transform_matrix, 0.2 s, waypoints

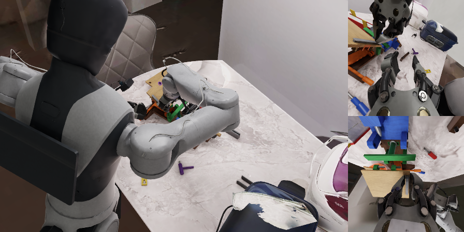R 472 3 125, 18 33 -93, -98 14 -14, 11. L 372 46 146, 25 -96 -15, -88 -29 38, 33. Camera -613 -669 1398, 60 35 -72, 50 -87 0
right matrix: -0.087 -0.979 0.182 0.472 -0.934 0.144 0.327 0.003 -0.347 -0.142 -0.927 0.125; gripper: 0.011
left matrix: 0.410 -0.878 0.247 0.372 -0.039 -0.288 -0.957 0.046 0.911 0.383 -0.152 0.146; gripper: 0.033

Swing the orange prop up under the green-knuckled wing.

right matrix: -0.091 -0.978 0.185 0.474 -0.933 0.149 0.329 0.002 -0.349 -0.143 -0.926 0.127; gripper: 0.000
left matrix: 0.529 -0.801 0.279 0.381 -0.054 -0.360 -0.931 0.064 0.847 0.478 -0.234 0.133
